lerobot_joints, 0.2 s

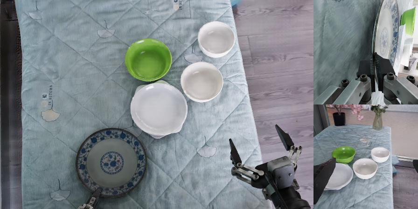R joints -101 75 33 127 12 -9 -5, 423 -197 263, 95 17 -25, 18 -98 2, 100. L joints 90 -63 -15 -95 -102 7 4, 380 153 27, 79 -42 -45, 40 -20 89, 3. Camera 153 34 1208, 35 -4 -94, -12 -99 0
{"right_j1.pos": -101.0, "right_j2.pos": 75.2, "right_j3.pos": 33.4, "right_j4.pos": 126.7, "right_j5.pos": 11.5, "right_j6.pos": -9.3, "right_j7.pos": -4.6, "right_grip.pos": 100, "left_j1.pos": 90.0, "left_j2.pos": -63.3, "left_j3.pos": -15.1, "left_j4.pos": -95.2, "left_j5.pos": -102.3, "left_j6.pos": 6.9, "left_j7.pos": 4.0, "left_grip.pos": 3}

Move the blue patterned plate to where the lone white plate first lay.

{"right_j1.pos": -101.0, "right_j2.pos": 75.2, "right_j3.pos": 33.4, "right_j4.pos": 126.7, "right_j5.pos": 11.5, "right_j6.pos": -9.3, "right_j7.pos": -4.6, "right_grip.pos": 100, "left_j1.pos": 88.8, "left_j2.pos": -63.7, "left_j3.pos": -14.8, "left_j4.pos": -93.5, "left_j5.pos": -102.4, "left_j6.pos": 7.3, "left_j7.pos": 4.2, "left_grip.pos": 0}
